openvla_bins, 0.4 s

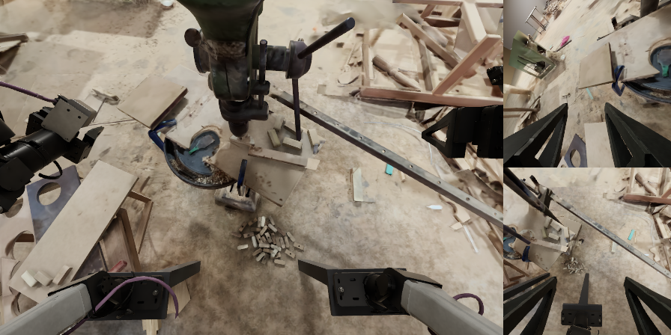R 342 -55 341, -3 -13 99, 100 -1 3, 90. L -387 -105 484, 8 -58 81, 74 58 34, 50. Camera 612, 1 -35 -94

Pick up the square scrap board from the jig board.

128 128 128 128 128 128 255 126 124 163 160 111 173 141
